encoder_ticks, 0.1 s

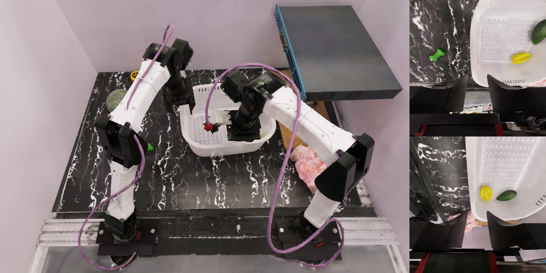R joints 40 101 103 -81 -4 -56, 274 -101 200, 9 15 -99, 99 11 10, 50. L joints -26 124 136 -91 -2 -34, 371 116 198, 18 -6 -98, 14 -99 8, 49. Camera -116 24 852, 50 2 -86, 0 -100 -2
2509,3200,3216,1123,2005,1407,50,1754,3463,3593,1017,2029,1666,49

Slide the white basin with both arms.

2514,3199,3206,1122,2012,1403,50,1750,3405,3488,1040,2056,1647,50
